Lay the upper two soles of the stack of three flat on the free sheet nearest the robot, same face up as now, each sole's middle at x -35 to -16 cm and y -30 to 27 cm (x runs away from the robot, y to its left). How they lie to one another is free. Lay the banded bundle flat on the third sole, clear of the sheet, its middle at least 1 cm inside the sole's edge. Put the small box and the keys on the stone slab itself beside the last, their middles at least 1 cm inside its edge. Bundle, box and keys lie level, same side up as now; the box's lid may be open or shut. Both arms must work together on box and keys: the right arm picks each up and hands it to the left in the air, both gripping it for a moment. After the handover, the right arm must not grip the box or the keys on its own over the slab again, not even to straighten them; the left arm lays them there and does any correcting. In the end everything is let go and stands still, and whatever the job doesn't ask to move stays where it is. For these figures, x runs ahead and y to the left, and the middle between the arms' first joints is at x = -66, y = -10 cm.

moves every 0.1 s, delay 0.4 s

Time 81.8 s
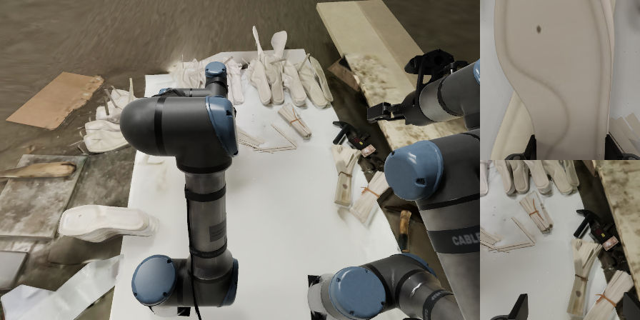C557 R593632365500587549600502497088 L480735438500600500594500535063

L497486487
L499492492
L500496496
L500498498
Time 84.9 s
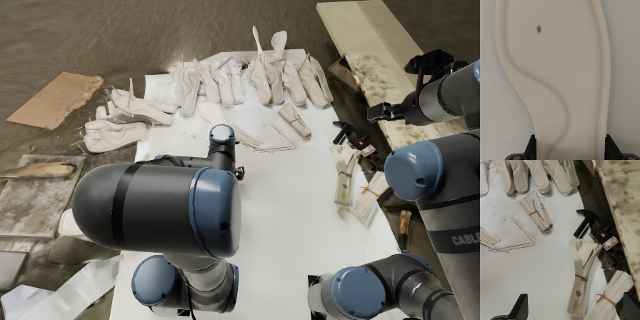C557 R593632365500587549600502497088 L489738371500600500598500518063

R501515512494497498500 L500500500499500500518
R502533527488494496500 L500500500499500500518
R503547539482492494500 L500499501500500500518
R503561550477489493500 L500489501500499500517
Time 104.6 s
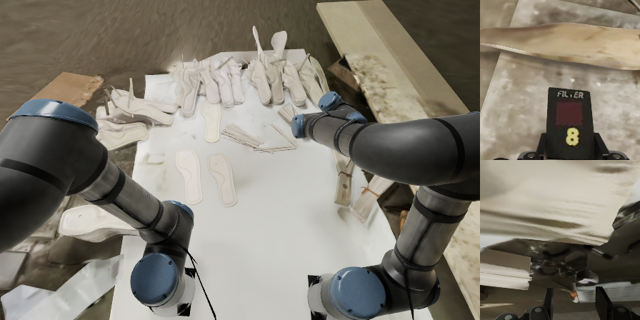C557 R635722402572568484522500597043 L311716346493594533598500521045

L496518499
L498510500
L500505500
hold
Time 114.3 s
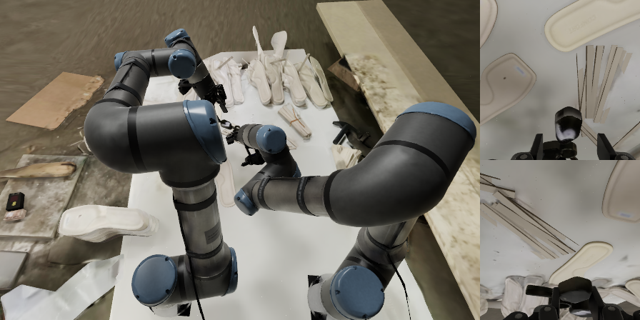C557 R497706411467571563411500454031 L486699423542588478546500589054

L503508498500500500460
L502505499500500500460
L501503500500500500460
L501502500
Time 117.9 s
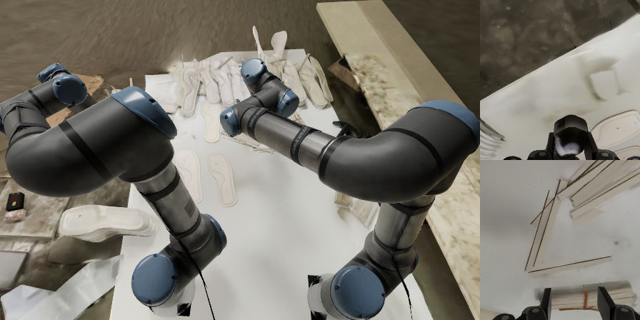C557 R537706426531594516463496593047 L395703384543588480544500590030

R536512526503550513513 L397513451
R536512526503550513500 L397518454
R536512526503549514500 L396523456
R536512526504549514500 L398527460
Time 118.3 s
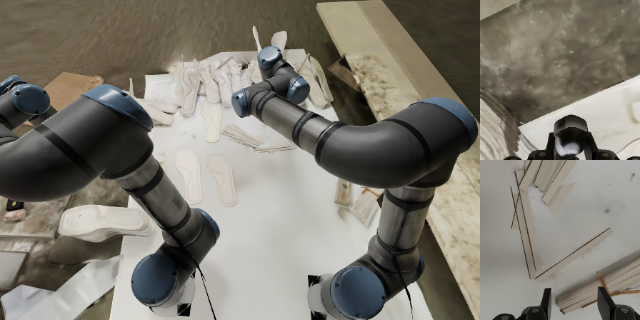C557 R546708432525597506504493600056 L370704371543588480543500590030

R536512526504549514500 L400530463499499500490
R534511525503546513500 L413533468
R532510523503543512500 L426535473
R526509519502535509500 L446537480
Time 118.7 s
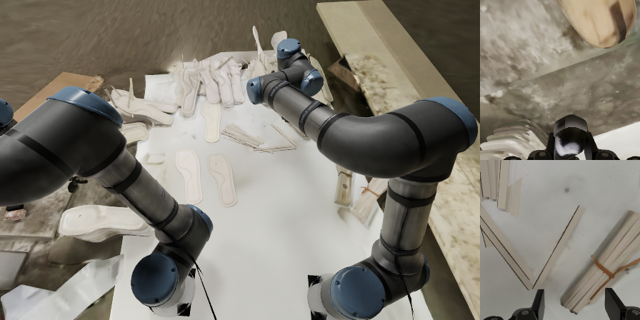C557 R553710438517599501540493591060 L349708362543588480543500590030

R521507515502528507500 L461539486
R515506511501519505500 L475538491
R509504507501512503500 L485537495
R506503504500506502500 L491527497
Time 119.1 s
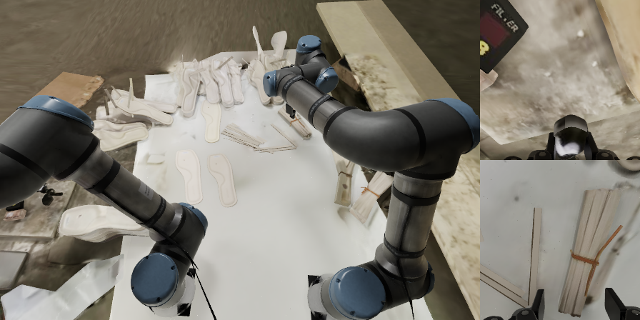C557 R562713444504600499575497566060 L326716353543588480542500591030

R503502502500503501500 L495518498
R502502501 L498510498
R502502501 L499505499
R501502501 L500502499
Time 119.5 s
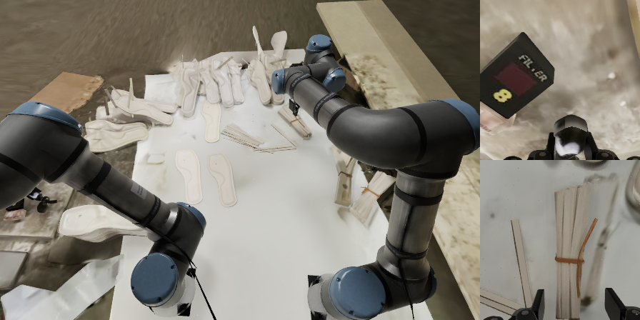C557 R565714447500600500584500554060 L320725351543588480542500591030

R501502501
R501502501
hold
hold
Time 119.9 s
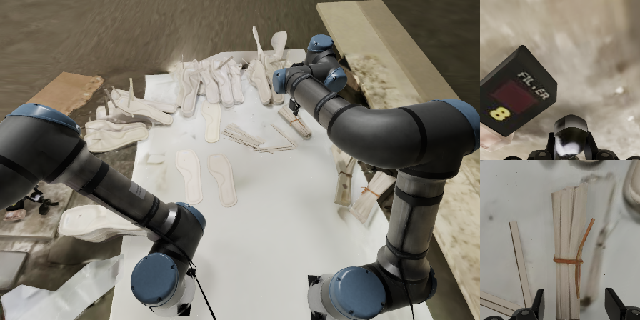C557 R565714447500600500585500553060 L320728351543588480542500591030

hold
hold
hold
hold
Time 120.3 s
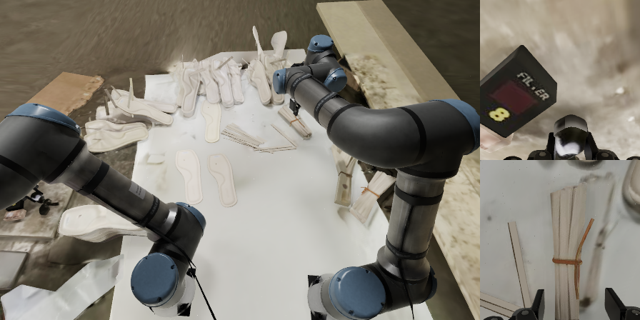C557 R565714447500600500585500553060 L320728351543588480542500591030

R499509499 L499500500500500500520
R499519498 L499500500500500500520
R498533497 L500500500500500500520
R497545495 L500500500500500500520
R497549496 L500500500500500500519
R497550496
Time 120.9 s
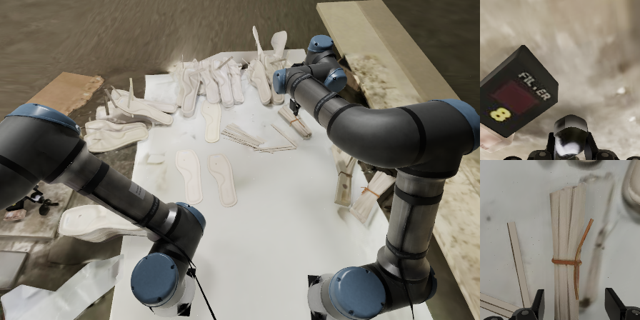C557 R565715447500600500585500553060 L320728351543588480542500591030

R498545497
R498541498 L500500501
R499529498 L500500501
R499520499 L500500501
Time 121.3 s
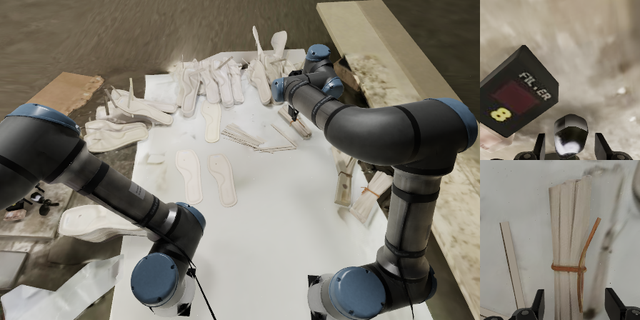C557 R565724446500600500585500553060 L320728351543588480542500591050

R499511499 L500499501
R499506499 L500500500
R499503499 L500499500
R499502499 L500500500
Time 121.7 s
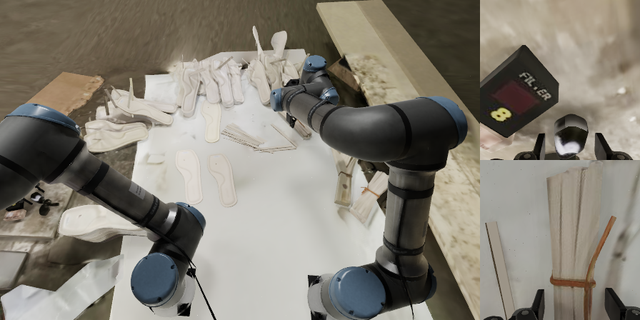C557 R565734446500600500585500553060 L320728351543588480542500591050

R499502499
R499501499
hold
hold
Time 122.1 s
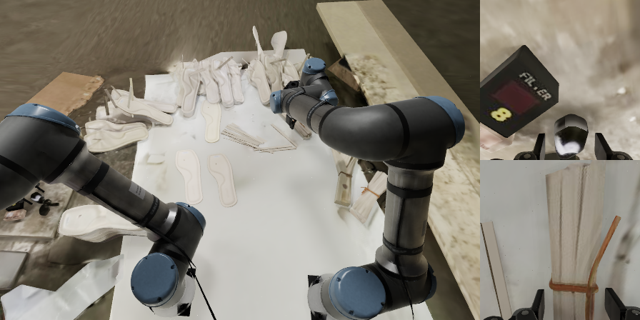C557 R565735446500600500585500553060 L320728351543588480542500591050

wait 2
R500500500500500500460 L497495502
R500500500500500500460 L495490503
R500500500500500500460 L491477505
L488467506
R499493493500500500468 L491452505
R499485487500500500479 L496441504
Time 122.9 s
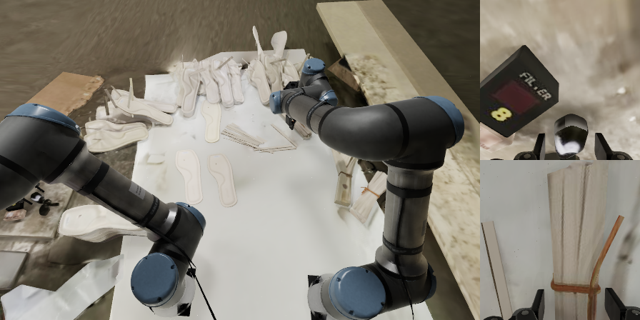C557 R564735446500600500585500553060 L319727351543588480542500591050

R495472478500500500479 L503436501
R492459472500500500479 L508433499
R490458472 L511439497
R490460475 L512445497
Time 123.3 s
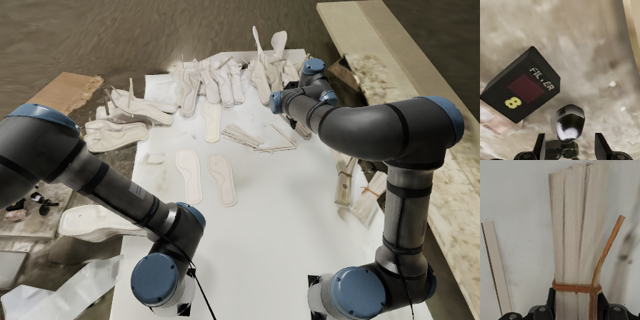C557 R564735445500600500585500553038 L317721352543588480542500591050

R493471482 L511456497
R495480489 L509465498
R497488494 L506476499
R499493497 L504484499
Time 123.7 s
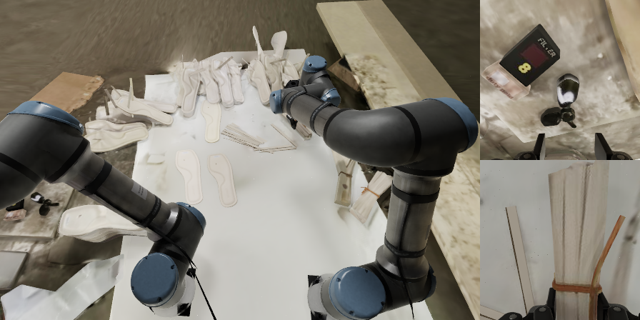C557 R563727439500600500585500553038 L318704351544588480542500591050

R499496499 L502490500
R500497500 L501494500
R500498500 L501496500
L501497500
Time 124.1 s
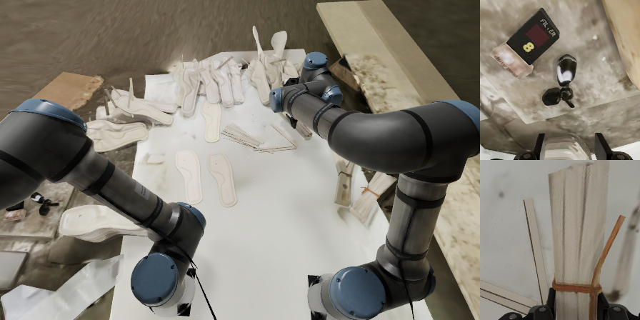C557 R562722436500600499585500553038 L320697351544588480542500591050

L501497500
L501498501
hold
hold
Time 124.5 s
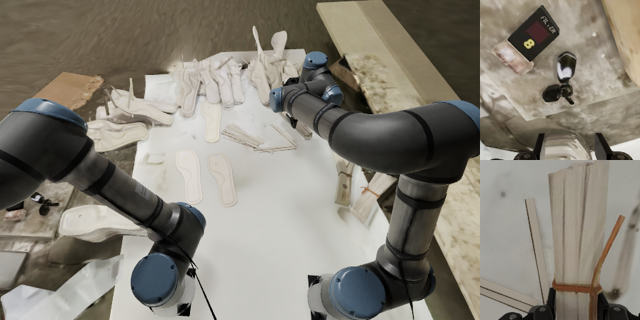C557 R562722436500600500585500553038 L321696351543588480542500591050

hold
R490499500500501500490
R480499499500503500490
R456499498500506500490
R436499496500509500490
R418499496500511500490
R405500495500512500490
R398501495500514500490
R394502495500514500490
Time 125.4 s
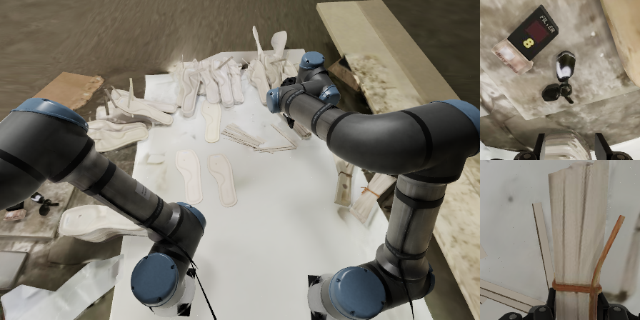C557 R555722435500600500586500550038 L321696351543588480542500591050

R392501497500516500490
R391502498500516500490
R390501500500517500490
R390502501499518500490
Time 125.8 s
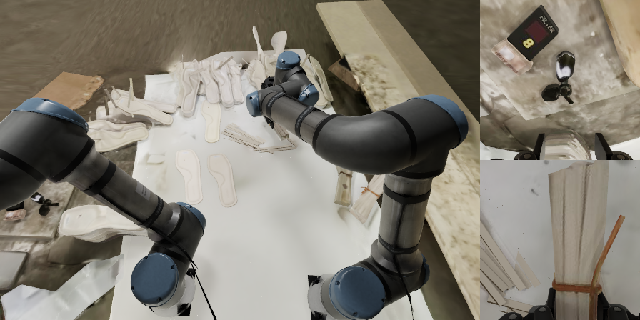C557 R536721434500600500591500542038 L321695351543588480542500591050

R391502503499518500490
R393502504499517500490
R405507506500516500490
R417512507500514500490
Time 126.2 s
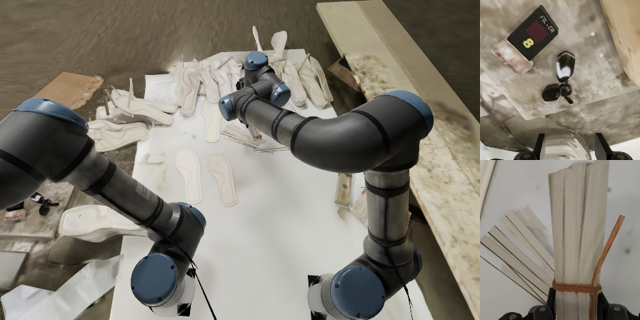C557 R506721434500600500596500528038 L321695351543588480542500591050

R438522509500510500490
R455530510500507500490
R472534511500504499490
R484535511
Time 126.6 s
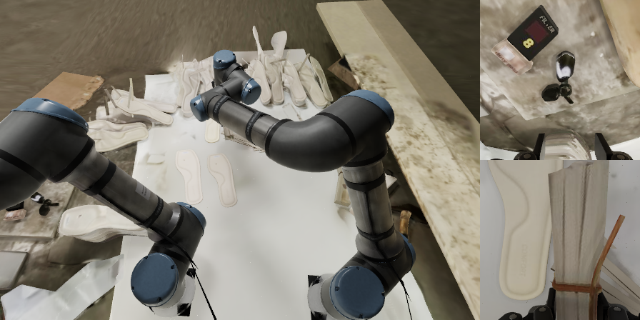C557 R482721435500600500599500514038 L321695351543588480542500591050

R491527508
R496519506
R498511503
R499506502
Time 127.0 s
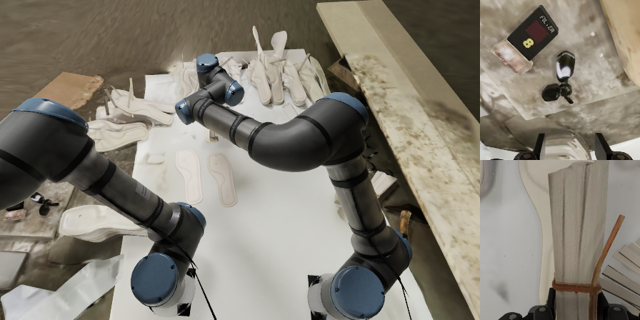C557 R472728437500600500600500509038 L321695351543588480542500591050

R499504501
R500503501
R500503501
R500502500
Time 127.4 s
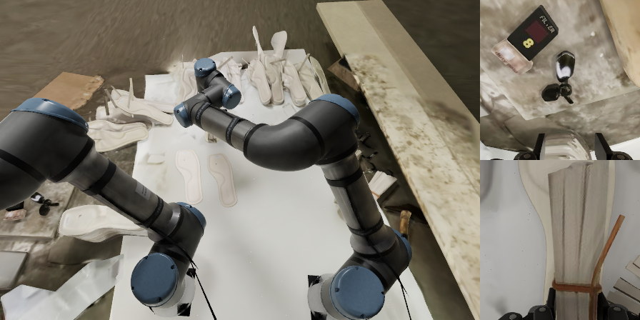C557 R471732438500600500600500508038 L321695351543588480542500591050

R500502500
hold
hold
hold
R500500500500500500520
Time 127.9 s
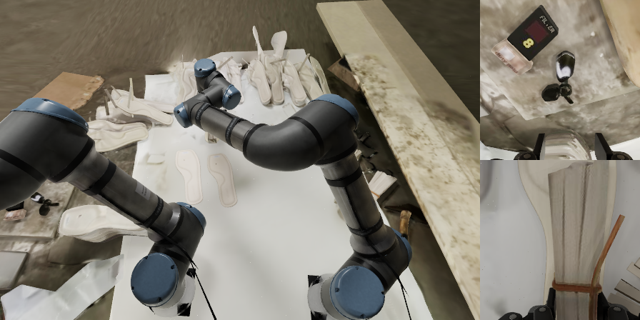C557 R471732439500600500600500508038 L321695351543588480542500591050

R500500500500500500520
R500500500500500500520
R500500500500500500520
R500489500500500500517
R500478500
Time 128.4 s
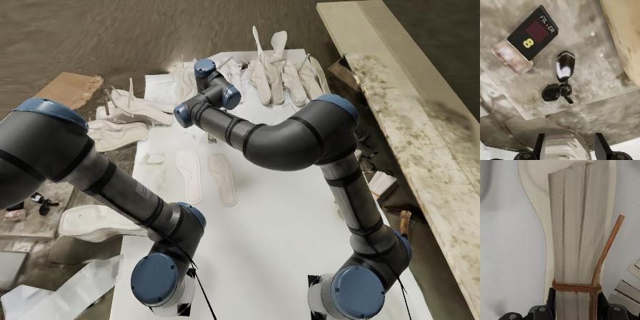C557 R471733439500600500600500508038 L321695351543588480542500591050

R501454496
R502431493
R504420487
R506416481
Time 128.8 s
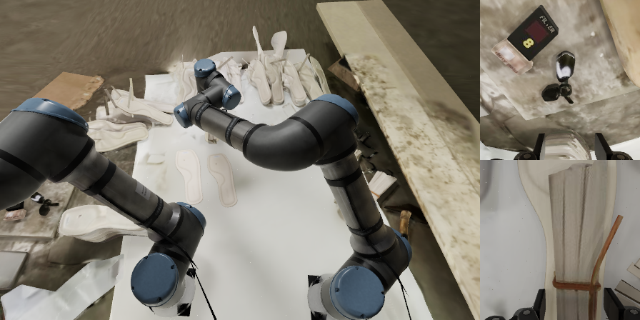C557 R471732439500600500600500508058 L321695351543588480542500591050

R506427481
R506439482
R504458488
R503473492
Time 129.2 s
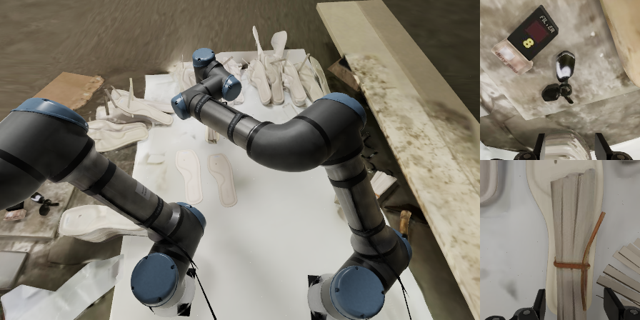C557 R471717437500600500600500508058 L321695351543588480542500591050

R502484496
R501491498
R500494499
R500496499
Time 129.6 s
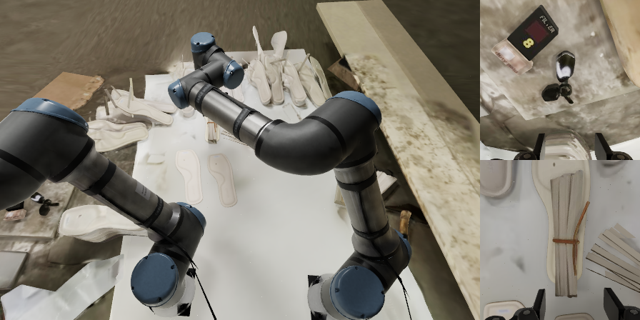C557 R473704433500600500600500508058 L321695351543588480542500591050

R500497500
R500498500
hold
hold
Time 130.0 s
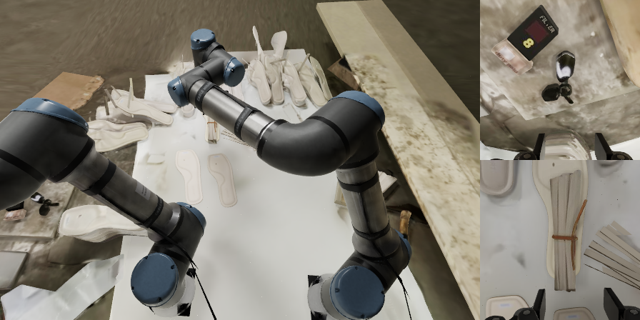C557 R473702432500600500600500508058 L321695351543588480542500591050

hold
hold
hold
hold
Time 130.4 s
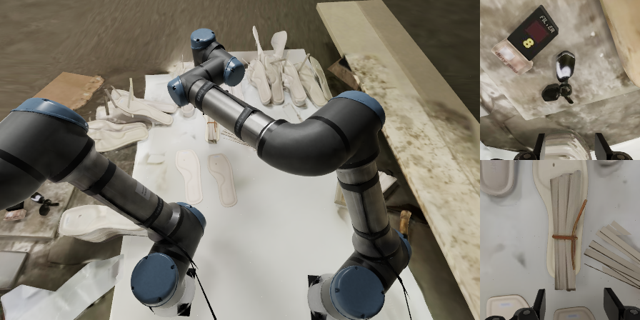C557 R473702432500600500600500508058 L321696351543588480542500591050

hold
hold
hold
hold
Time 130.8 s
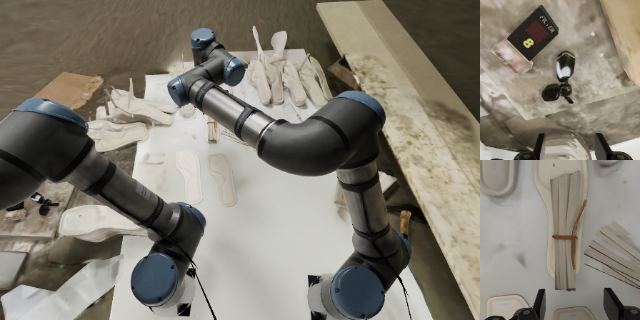C557 R473702432500600500600500508058 L321696351543588480542500591050

hold
hold
hold
